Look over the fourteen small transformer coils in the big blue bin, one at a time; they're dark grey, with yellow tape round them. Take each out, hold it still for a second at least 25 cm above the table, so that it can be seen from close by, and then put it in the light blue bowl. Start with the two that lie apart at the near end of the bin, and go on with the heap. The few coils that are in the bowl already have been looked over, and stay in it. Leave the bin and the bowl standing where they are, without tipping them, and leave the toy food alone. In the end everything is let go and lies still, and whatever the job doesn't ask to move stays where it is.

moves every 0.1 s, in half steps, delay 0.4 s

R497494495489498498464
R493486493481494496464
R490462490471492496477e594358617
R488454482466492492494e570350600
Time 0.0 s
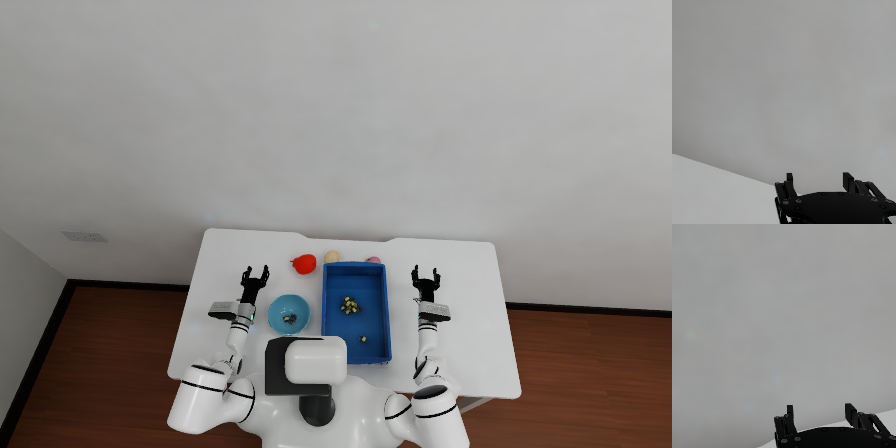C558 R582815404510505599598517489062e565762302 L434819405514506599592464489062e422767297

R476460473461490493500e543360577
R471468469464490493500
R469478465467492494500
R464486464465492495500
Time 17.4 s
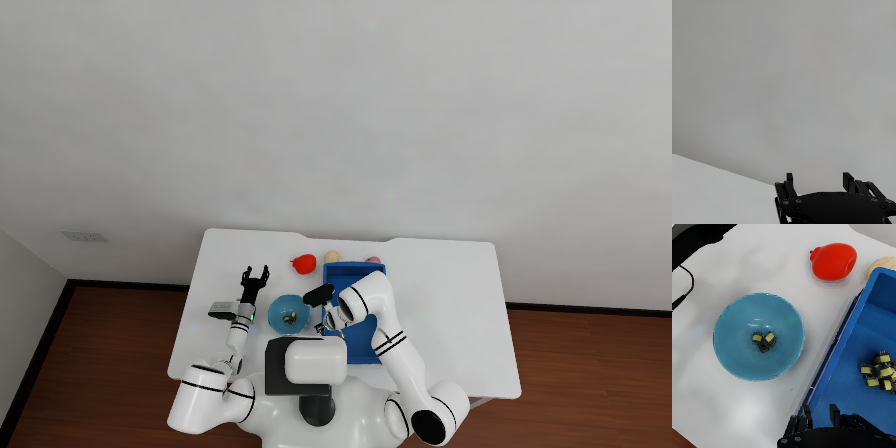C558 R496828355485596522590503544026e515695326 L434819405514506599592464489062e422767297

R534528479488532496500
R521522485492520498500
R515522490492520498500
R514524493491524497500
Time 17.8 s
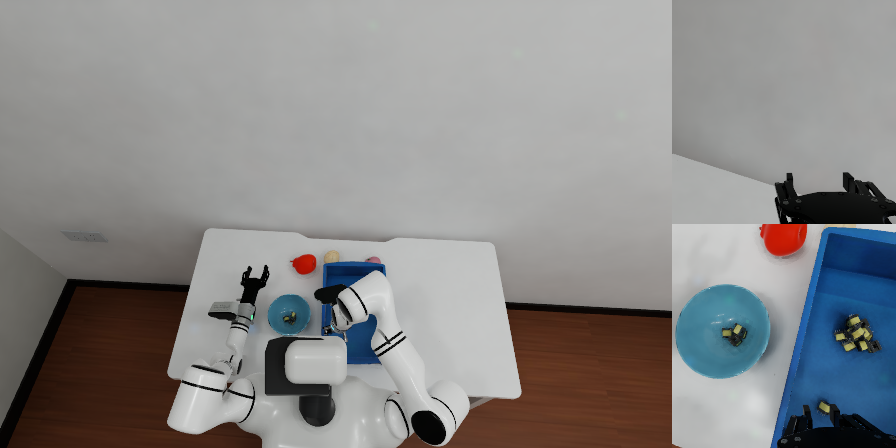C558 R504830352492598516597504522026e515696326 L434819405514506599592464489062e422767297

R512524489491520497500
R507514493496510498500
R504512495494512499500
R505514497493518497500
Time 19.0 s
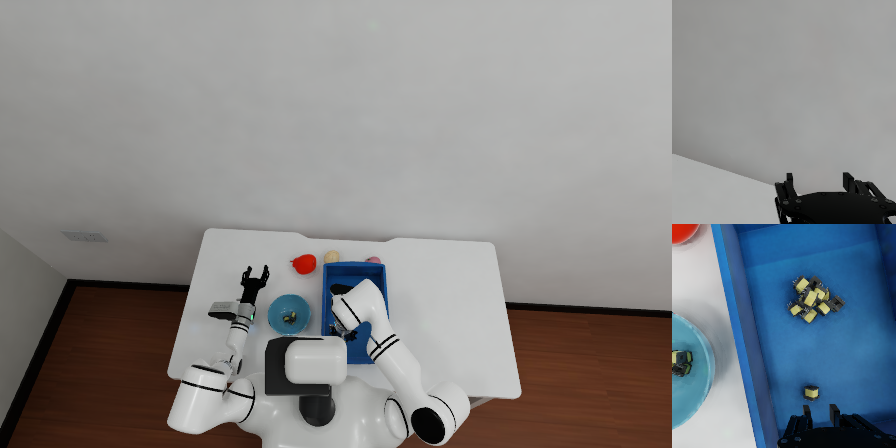C558 R510840349500600501597500478026e512707326 L434819405514506599592464489062e422767297

hold
hold
hold
hold
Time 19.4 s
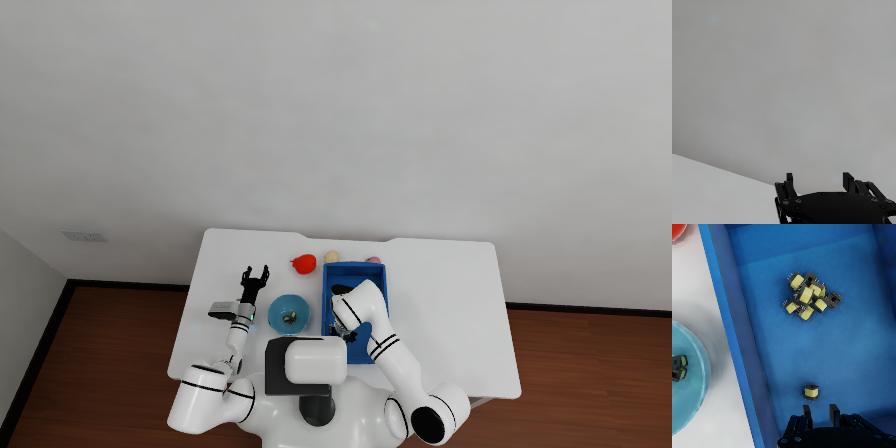C558 R510840348500600500597500477026e512709326 L434819405514506599592464489062e422767297

R502518503
R502536506499502498500
R502528499
R500524493
R501526497
R501528494
R500524493e513522505
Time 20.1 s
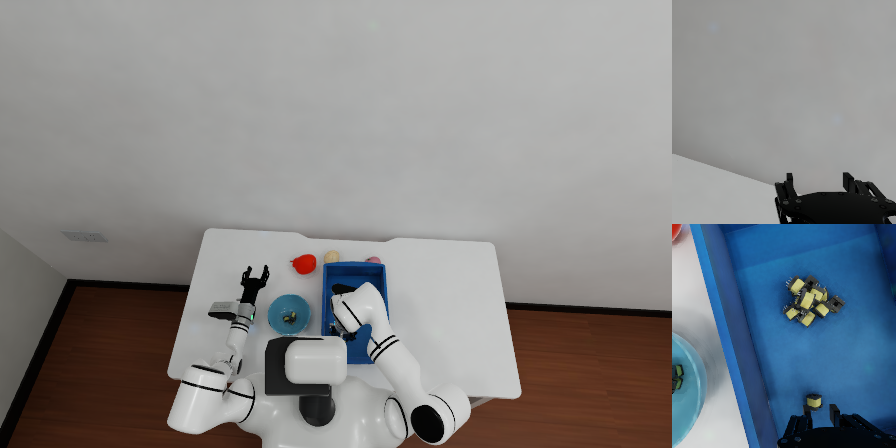C558 R510845349500600500597500476026e513713326 L434819405514506599592464489062e422767297

R501514494e514510507
R499510498
R498512504
R500516500
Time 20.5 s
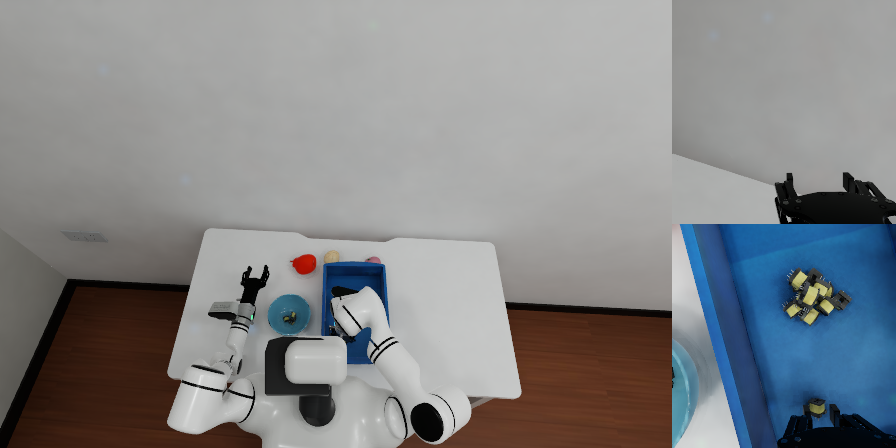C558 R510849349500600500597500476026e513717326 L434819405514506599592464489062e422767297

R501516494
R501514494
R501508494498500501474
R502504496500500500474
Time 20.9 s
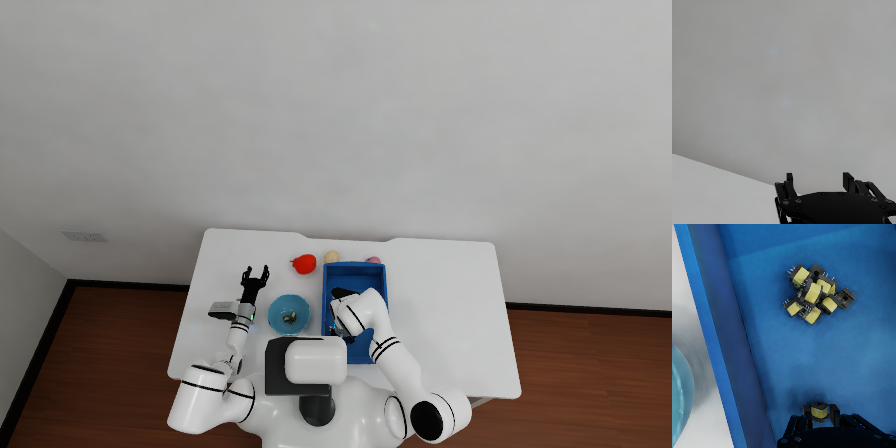C558 R510852349500600500597500476026e515720326 L434819405514506599592464489062e422767297

R500500500500500500487
R498500501500500500487
R498500501500500500487
hold
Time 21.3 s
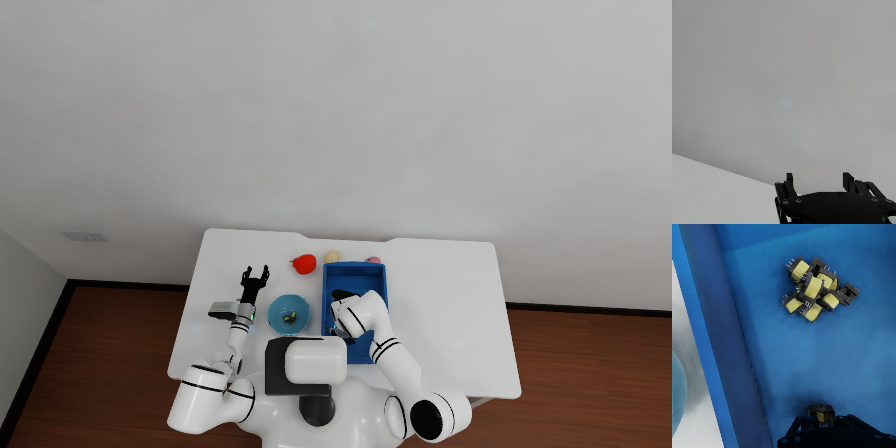C558 R510854349500600500597500476014e516722326 L434819405514506599592464489062e422767297

hold
R499486498
R500474500
R495450511503496501490
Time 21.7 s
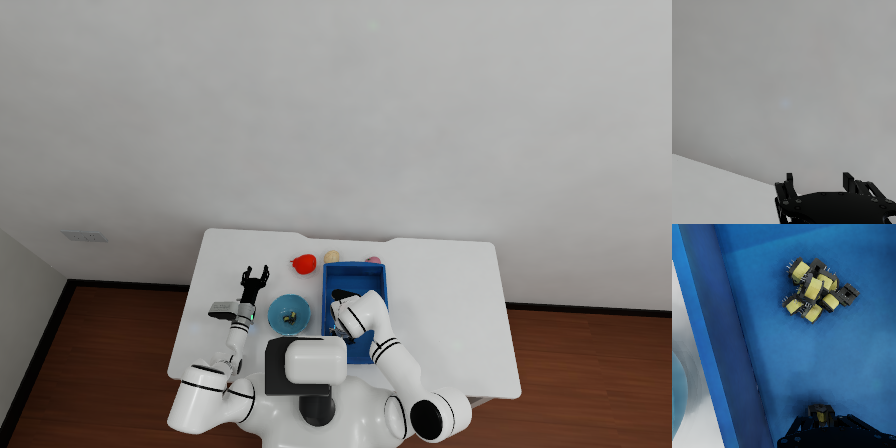C558 R510854349500600500597500476014e516721326 L434819405514506599592464489062e422767297

R493432514504494502490
R490408524505486504490
R489392530507478503490
R484386537507476503490
R481386540507474503490e520404494
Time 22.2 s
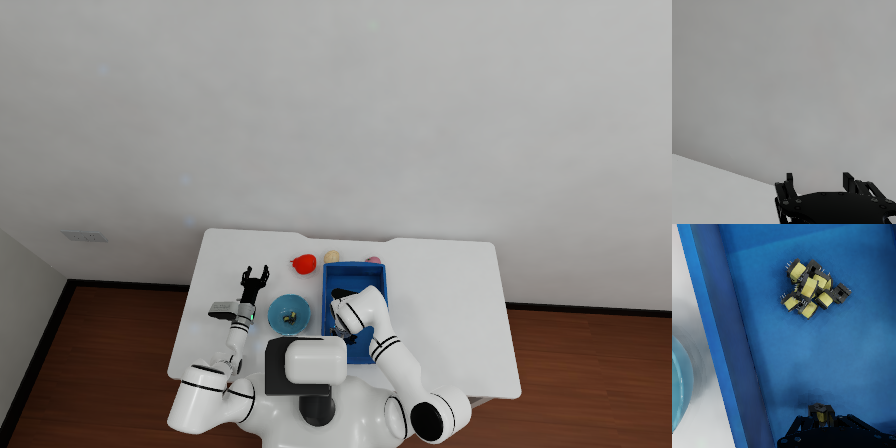C558 R510847347500600499598499478014e515715327 L434819405514506599592464489062e422767297

R479388543507474503490
R479390543507474503490
R477390545506476505490
R474392544505474504490
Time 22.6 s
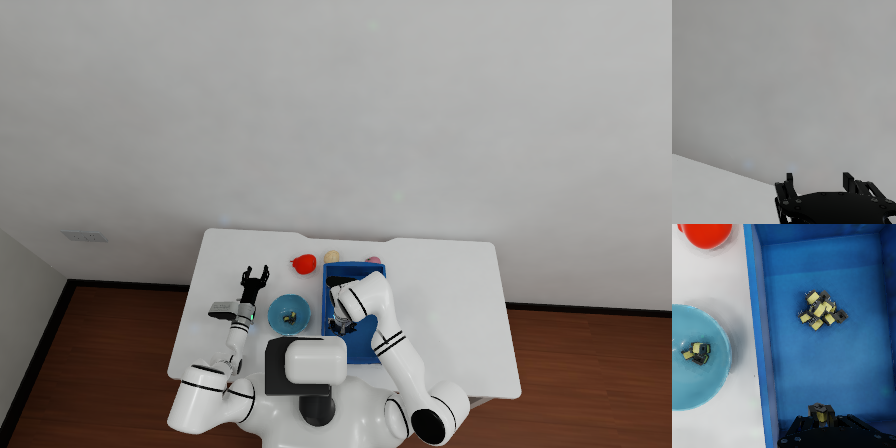C558 R508827352499600501600501494014e516696327 L434819405514506599592464489062e422767297

R476408543507474503490
R477422537505474504490
R483440528505478504490
R485452527505480504490
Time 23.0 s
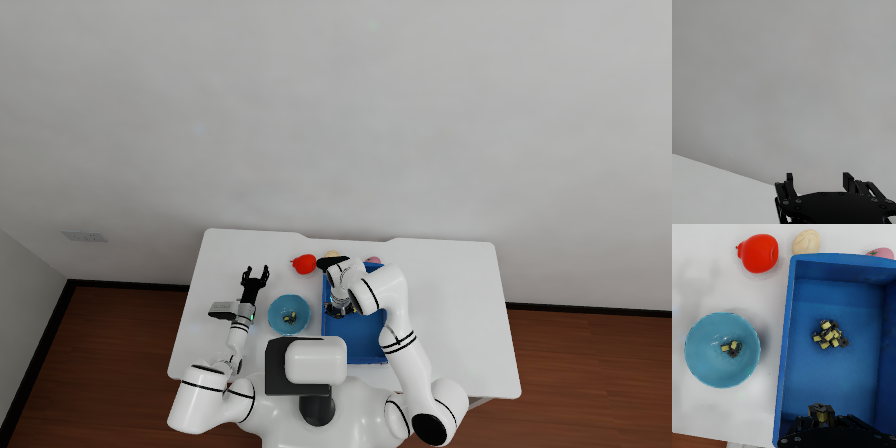C558 R505806359497600504599502514014e520681325 L434819405514506599592464489062e422767297

R492472513502488503490
R497488507
R500498500
hold
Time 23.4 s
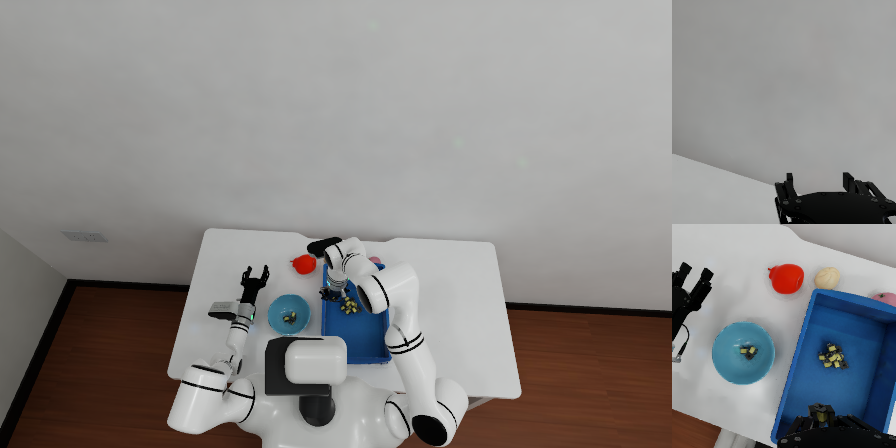C558 R501791366494600507595503532014e524675323 L434819405514506599592464489062e422767297

hold
hold
hold
hold
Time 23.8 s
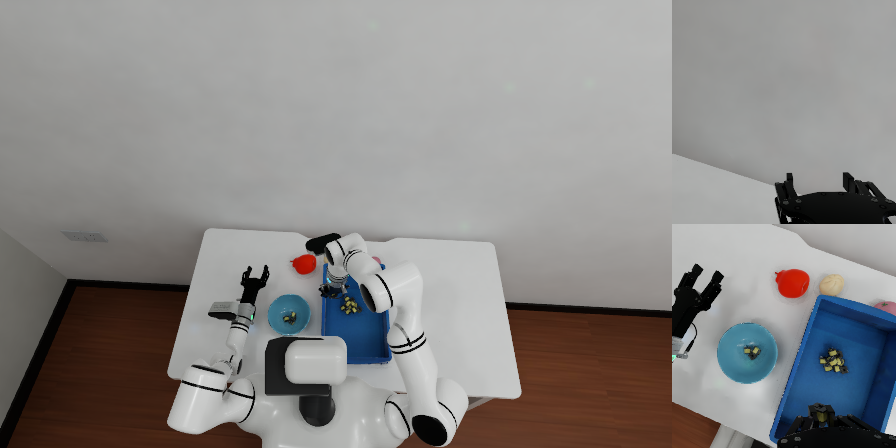C558 R501789367493600507594504535014e525674323 L434819405514506599592464489062e422767297

hold
hold
hold
hold
hold
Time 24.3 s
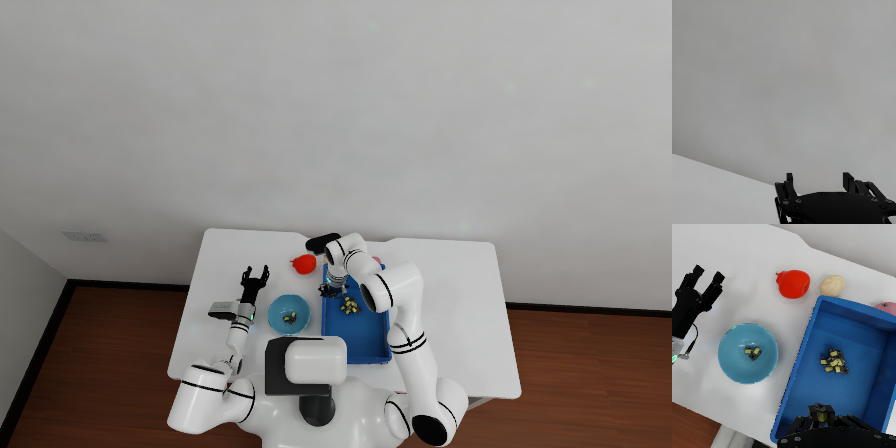C558 R500789367493599507594504535014e525674323 L434819405514506599592464489062e422767297

hold
hold
hold
hold
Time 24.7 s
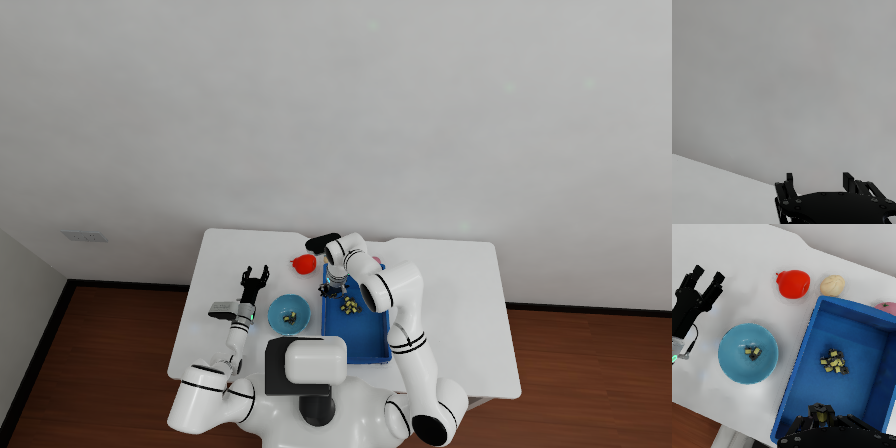C558 R500789367493599507594504535014e525674323 L434819405514506599592464489062e422767297

R487516502506488501490
R474530501511478505490
R465548495509476506490
R463558499509478506490
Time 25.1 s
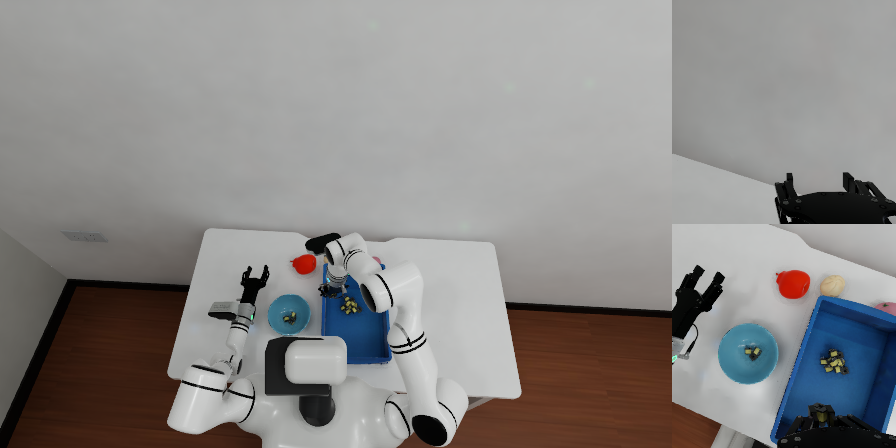C558 R500789367493599507594504535014e525674323 L434819405514506599592464489062e422767297

R471550496507482503490
R472550495504484502490
R463556499505484504490
R462564497507484503490
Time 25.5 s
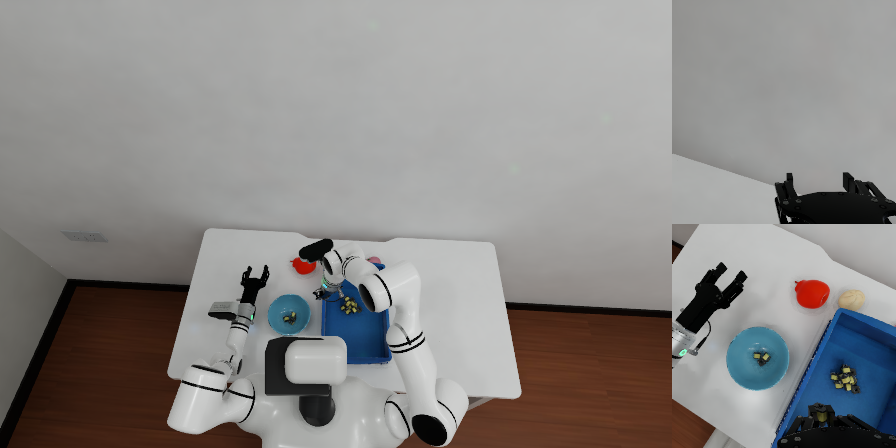C558 R494795368487598513587505548014e524676324 L434819405514506599592464489062e422767297

R475546495504488502490
R475548495504488502490
R467556501508484504490
R462568494505482504490
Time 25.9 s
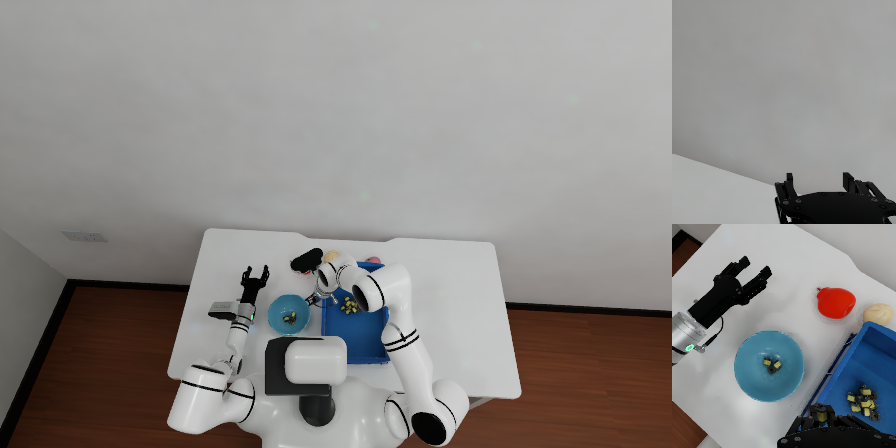C558 R487805369482597516581505559014e522684326 L434819405514506599592464489062e422767297

R478548493501488502490
R478548493504488502490
R471560500508484504490
R468572495505482504490
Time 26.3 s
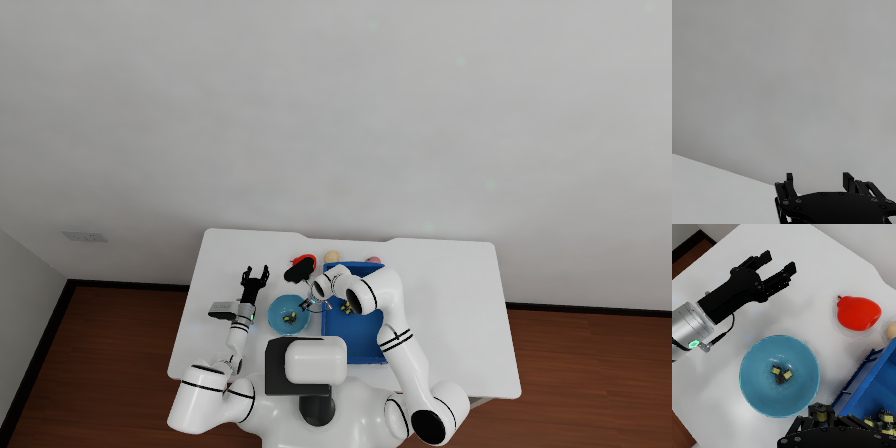C558 R479817370477595519573504569014e519694328 L434819405514506599592464489062e422767297

R480552492502490503490
R483546492505486504490
R482546498508482504490
R484548494505484504490
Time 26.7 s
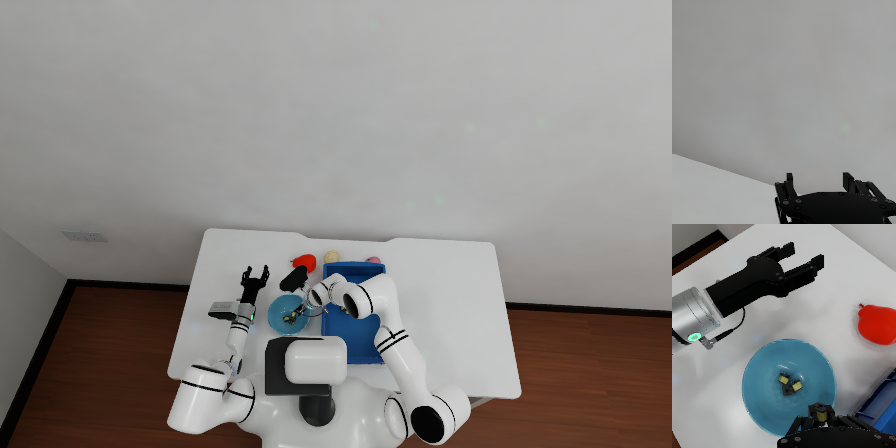C558 R473827371472594521565502576014e519705330 L434819405514506599592464489062e422767297

R493530493501492502490
R495524493
R493524497
R495528493
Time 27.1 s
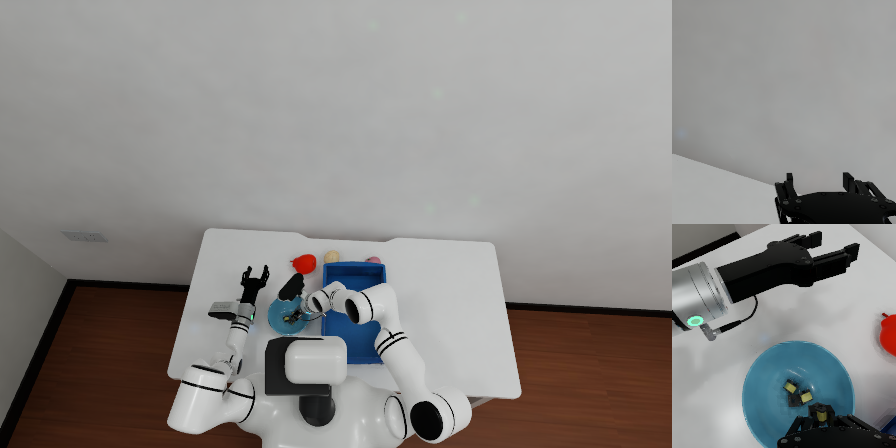C558 R470835371468592523557500582014e520715330 L434819405514506599592464489062e422767297

R497524492
R499516491
R500514493
R499516496
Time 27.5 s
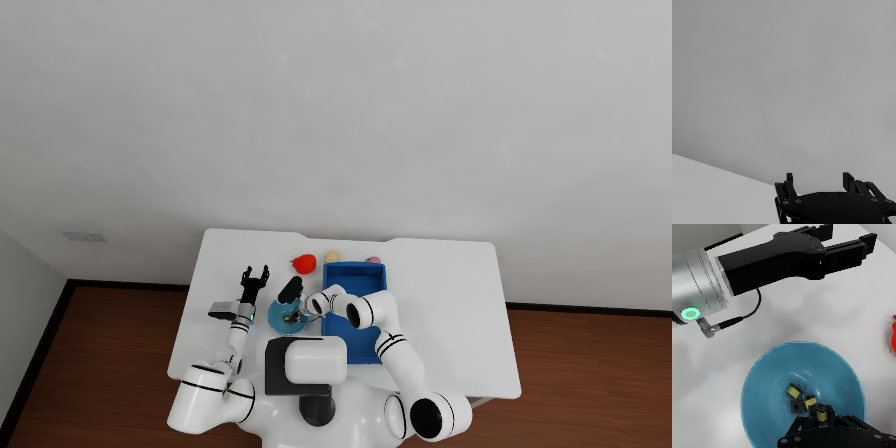C558 R468839372466591523556500583014e521721329 L434819405514506599592464489062e422767297

R499520496
R498520494
R500512493499498498514
R502506492499498498507
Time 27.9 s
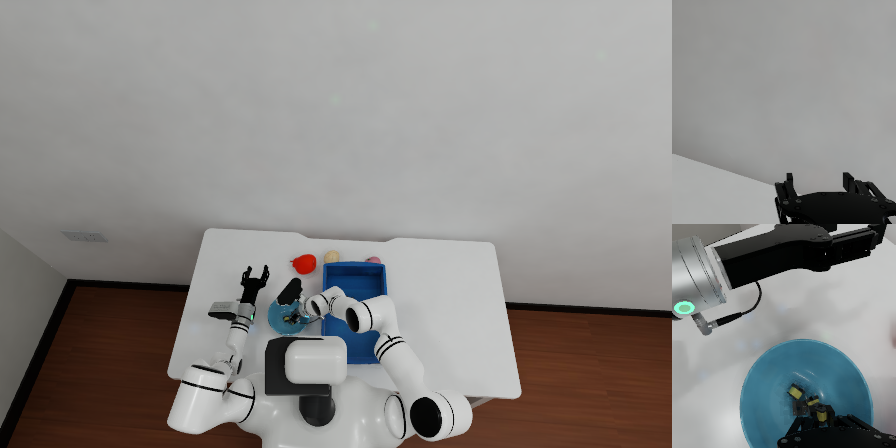C558 R467842372466591523556500583014e520725328 L434819405514506599592464489062e422767297

R501504494
R502502496
R502504496
R501502497
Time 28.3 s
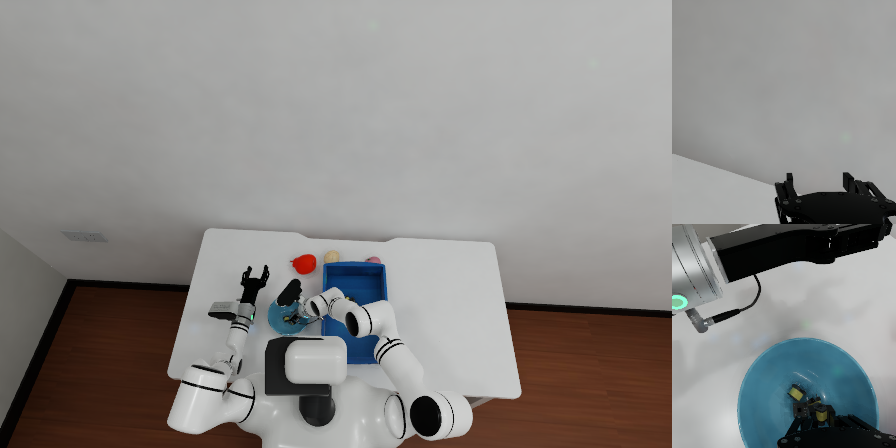C558 R467844372466592522555500583018e520728327 L434819405514506599592464489062e422767297

hold
R499502496
hold
Re508502504
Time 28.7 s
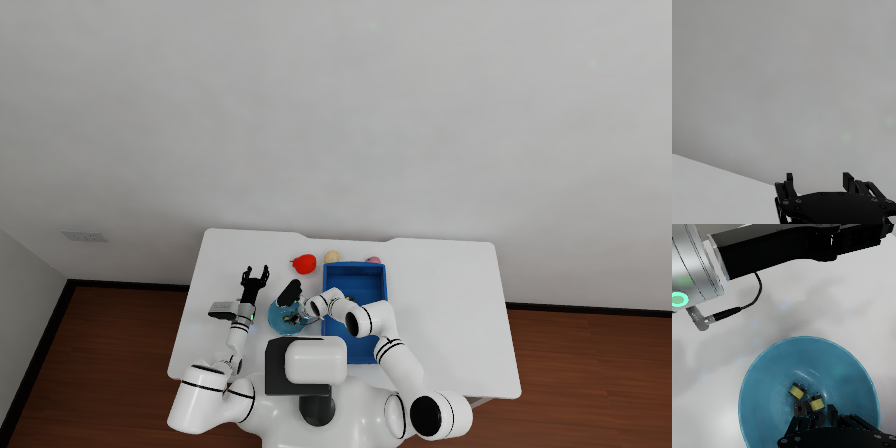C558 R467844372467592522555500583020e520728327 L434819405514506599592464489062e422767297

Re508502504
R504500502
hold
hold
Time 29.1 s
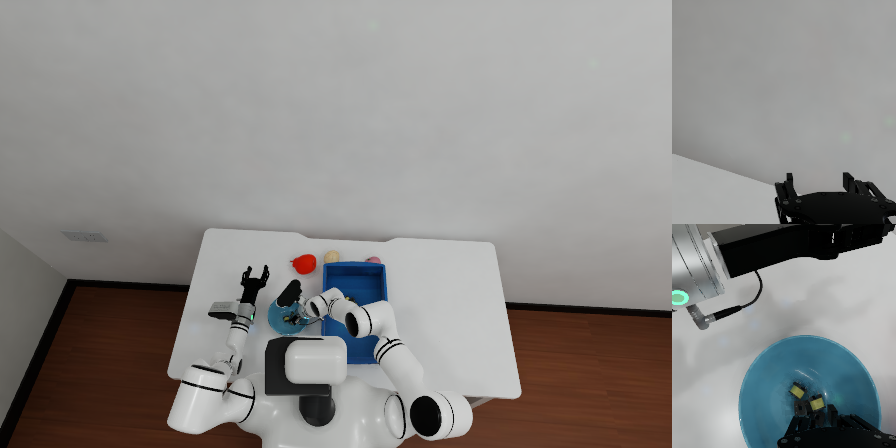C558 R467845371467592522555500583020e520729327 L434819405514506599592464489062e422767297

hold
hold
hold
hold
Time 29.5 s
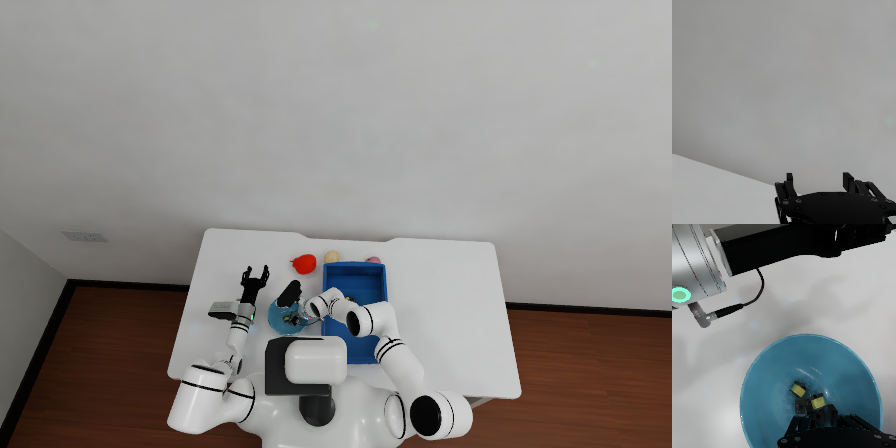C558 R467845371467592522555500584020e521729327 L434819405514506599592464489062e422767297

R506484498
R511468498
R527448508
R544438511
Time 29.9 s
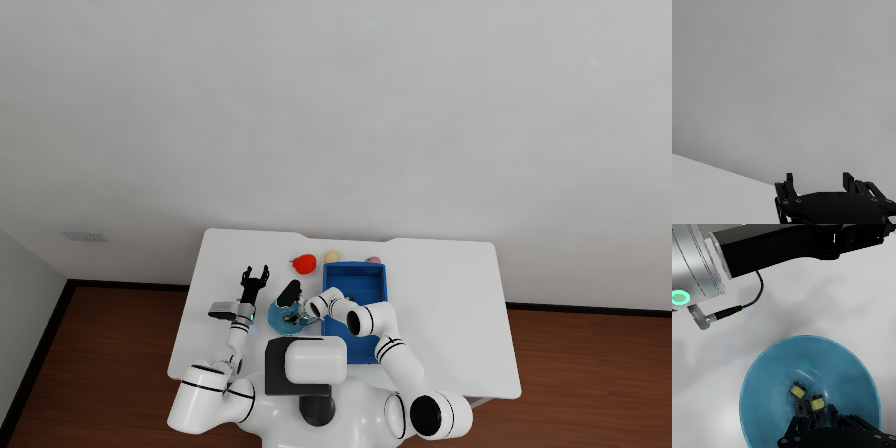C558 R467845371467592522555500584020e521727328 L434819405514506599592464489062e422767297

R557446517502506499506
R563456522501510497506
R560466517501510497500
R562474520501512497500
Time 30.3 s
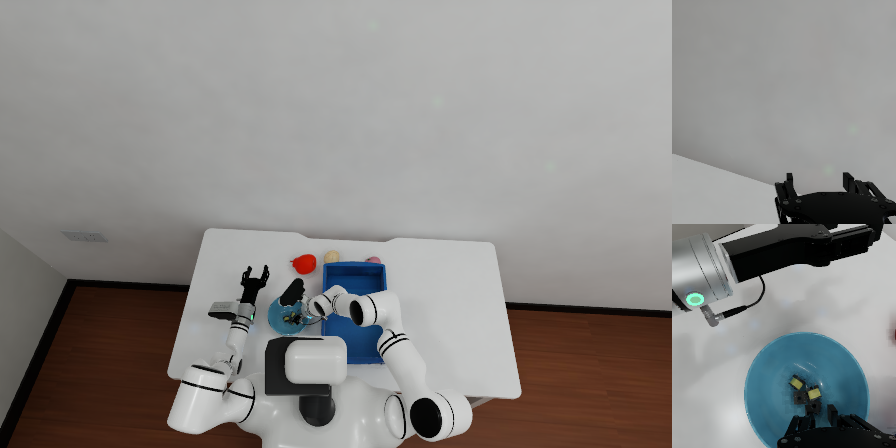C558 R471838369467592521555501584020e523719331 L434819405514506599592464489062e422767297

R567482520499512496500
R567486520499512496500
R567494520499512496500
R570500520501514497500
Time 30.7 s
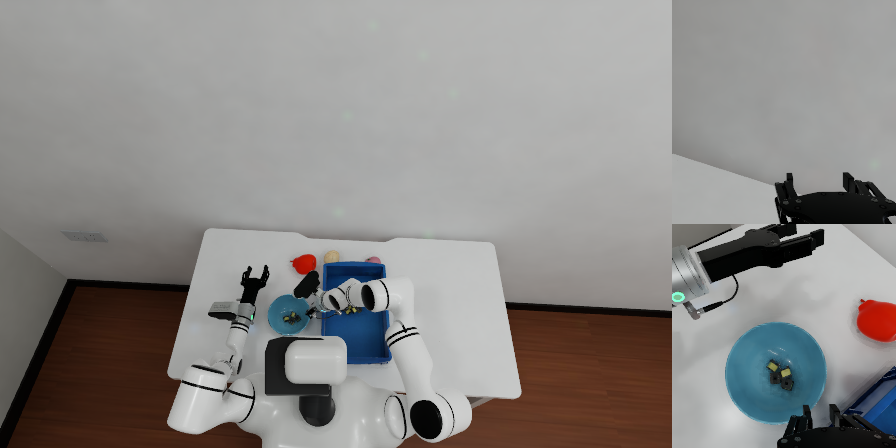C558 R485830372470593523561500579026e530707335 L434819405514506599592464489062e422767297

R567502520501512497500
R564510519498512497500
R557514519498512497500
R549516515499512496500
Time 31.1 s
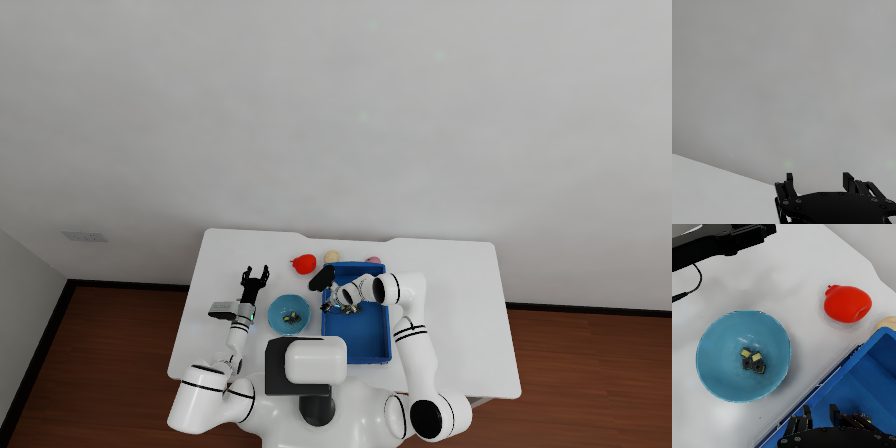C558 R499828376475593525567498574026e536703336 L434819405514506599592464489062e422767297

R527508508499506496500
R517512508498506497500
R518516505498508497500
R519518504498508497500
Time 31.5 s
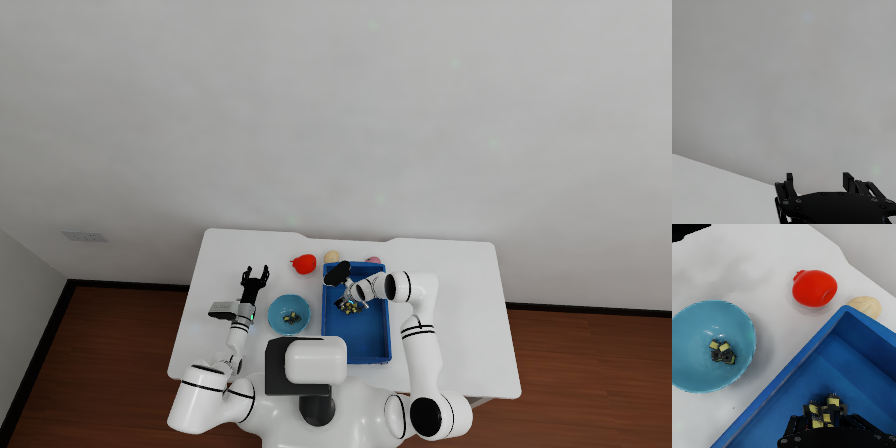C558 R509830380479594526573497569026e541704337 L434819405514506599592464489062e422767297

R514516503499506498500
R508512502
R504512499499504498500
R502514503499504498500
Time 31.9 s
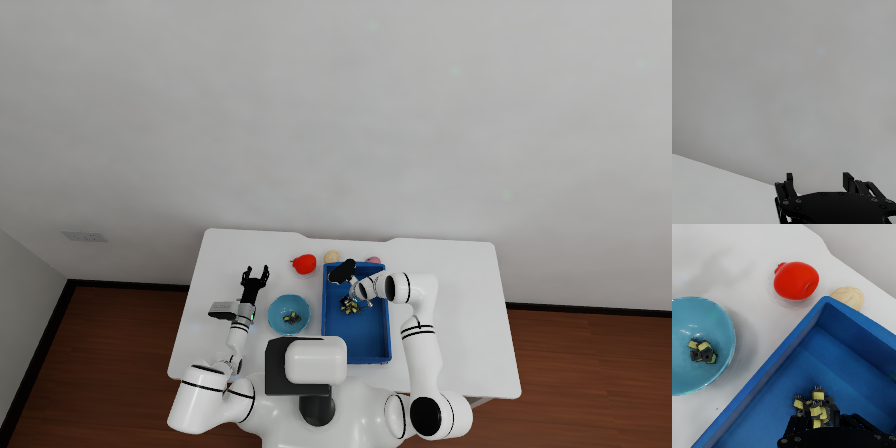C558 R514832382482595527576496565026e541706337 L434819405514506599592464489062e422767297

R503516501498504497500
R502516499498506497500
R501512497
R496506498
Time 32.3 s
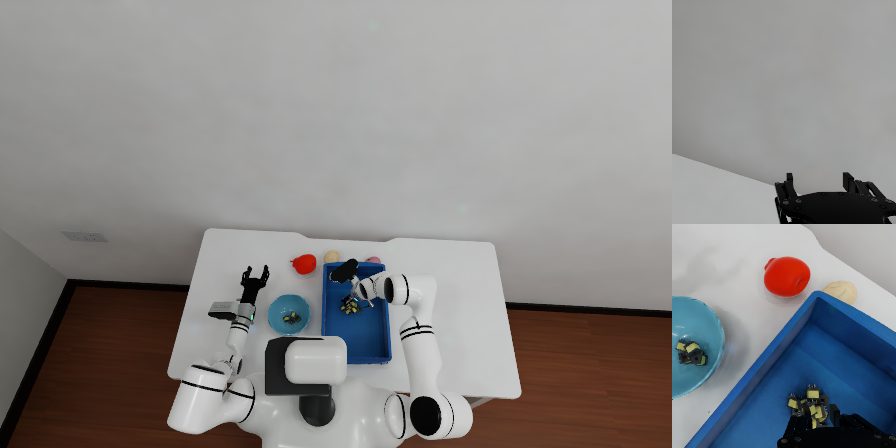C558 R516834383484595527579496562026e541708337 L434819405514506599592464489062e422767297

hold
R501502497
hold
hold
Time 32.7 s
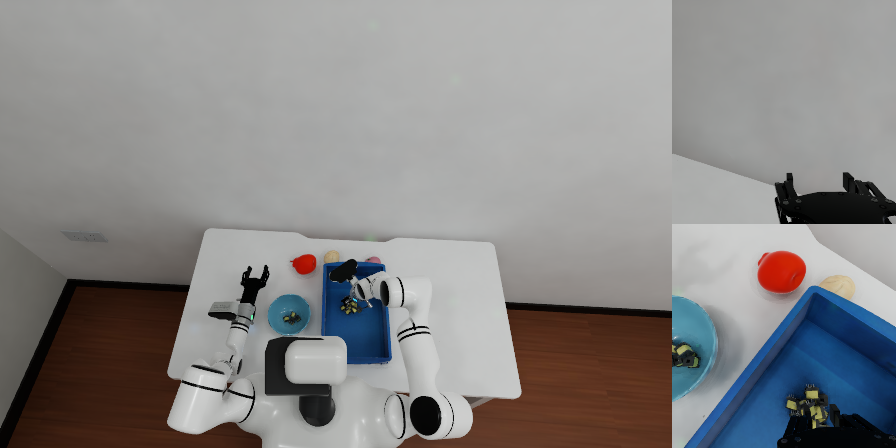C558 R516837384486595527580495559026e539711337 L434819405514506599592464489062e422767297

R492510513
R484516526500498500500
R482530520
R491540508
R493540500
R493530500
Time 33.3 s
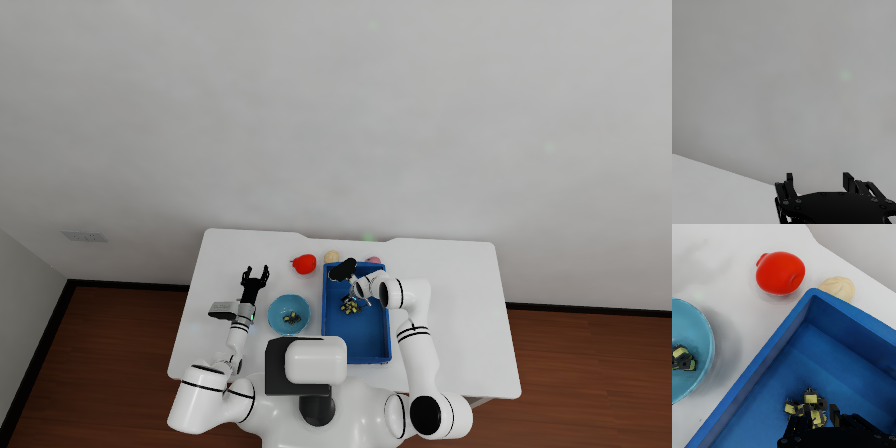C558 R515838386486595527580494560026e539713337 L434819405514506599592464489062e422767297

R494522499
R496520501
R496518501
R494516499
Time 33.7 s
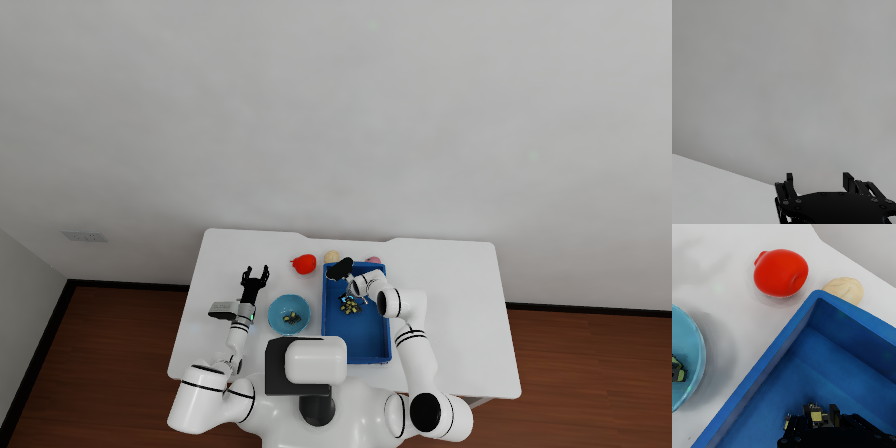C558 R513844389486595527580495560026e538723335 L434819405514506599592464489062e422767297

R496512498
R503508493
R507508488
R507504495
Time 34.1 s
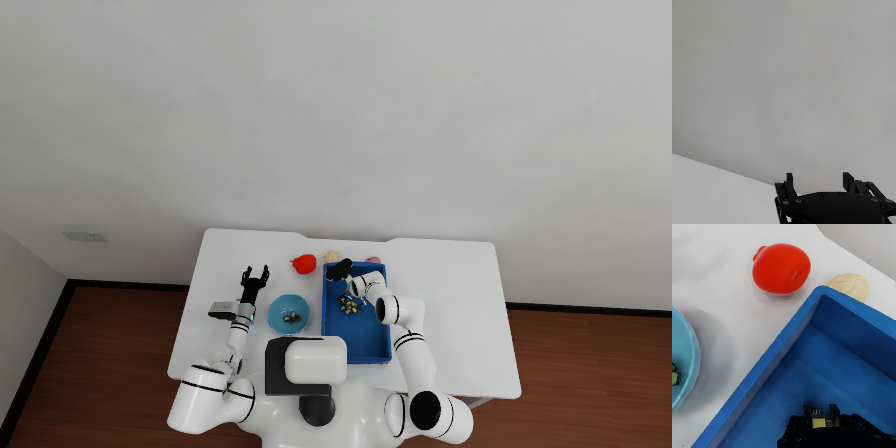C558 R513848390486595527580495560026e538729333 L434819405514506599592464489062e422767297

R505498504502500499474
R503498505502500499474
R501498504500500500487
R499498503500500500487
